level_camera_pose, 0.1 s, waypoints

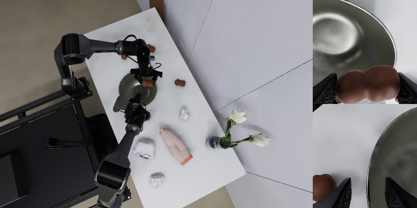R -141 858 196, -34 87 35, 38 -21 90, 37. L -44 811 311, 6 93 -36, 97 -14 -18, 64. Camera 953, 0 97 23, 100 0 0
R465714299466587535538479590037 L489703328506593464597486482064

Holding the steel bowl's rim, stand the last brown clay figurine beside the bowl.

R470705297475588541541471587038 L489700332513589457599487502023
